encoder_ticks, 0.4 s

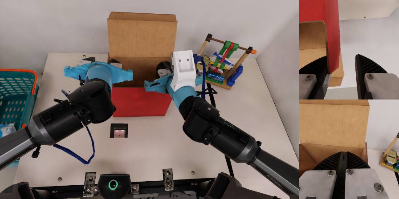R joints 46 69 -57 -61 39 72, 347 -111 283, 90 16 -41, 17 -99 -1, 0. L joints -57 88 -81 55 65 112, 357 76 281, 84 7 -54, -2 99 10, 39. Camera 2 -1 711, 47 -12 -88, -5 -99 10
2570,2829,1402,1356,2496,2869,0,1401,3046,1132,2669,2782,3325,39

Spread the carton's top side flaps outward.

2483,2781,1453,1411,2410,2794,0,1440,2987,1197,2666,2744,3340,40
